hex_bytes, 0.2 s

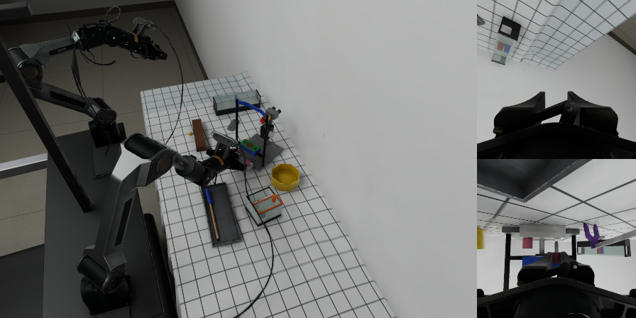R -2 781 781, 49 40 78, -85 0 53, 13. L -277 582 1083, 53 63 57, -77 7 63, 27. Camera 836, 0 72 69, 100 0 0

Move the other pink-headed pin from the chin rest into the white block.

838808823800800800FFF800800800800800800B73
